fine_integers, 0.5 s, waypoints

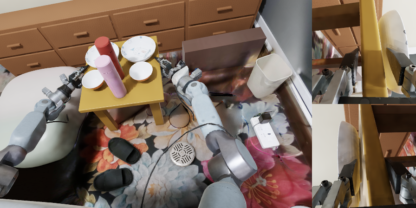R 765 -29 346, 73 68 -9, -2 -11 -99, 39. L 718 339 345, 88 -47 -3, -3 -11 99, 39. Camera 100 -183 1052, 49 16 -85, 10 -99 -13
76515,-2921,34622,-15867,6267,-6620,3912,71841,33857,34501,14878,7829,9169,3920

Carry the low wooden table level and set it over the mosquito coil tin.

77216,-2108,34451,-15903,6252,-6613,3892,72728,33163,34271,14900,7825,9155,3813
